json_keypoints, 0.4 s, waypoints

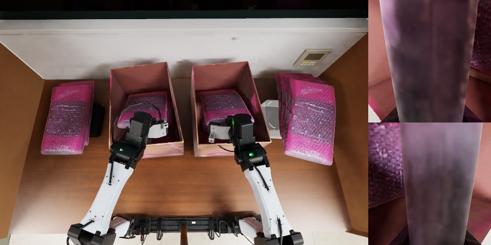R 411 -192 268, 72 3 -69, 69 6 72, 31. L 408 160 276, 69 7 -72, -72 -5 -69, 32. Camera 127 -2 1064, 33 0 -94, -1 -100 0
{"right": {"points": [323.9, -195.2, 350.8, 393.1, -193.3, 249.5, 428.4, -190.1, 286.7]}, "left": {"points": [325.1, 150.7, 362.8, 388.7, 158.2, 258.1, 426.3, 160.8, 294.1]}}

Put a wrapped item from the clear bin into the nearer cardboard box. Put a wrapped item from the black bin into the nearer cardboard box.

{"right": {"points": [327.7, -196.4, 363.8, 389.0, -193.2, 252.8, 444.1, -189.3, 314.0]}, "left": {"points": [325.5, 151.6, 371.2, 379.9, 158.1, 256.8, 438.3, 163.8, 314.5]}}
